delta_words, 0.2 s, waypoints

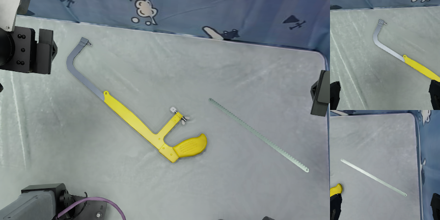R 299 490 172, 6 89 46, 99 1 -16, 90. L -242 487 259, 7 88 46, 99 1 -15, 90. Camera 800, 0 96 28, 100 0 0

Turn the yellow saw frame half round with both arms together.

R left 5 down 4 near 1 ccw 2 tipright 1 L right 3 down 3 near 1 ccw 1
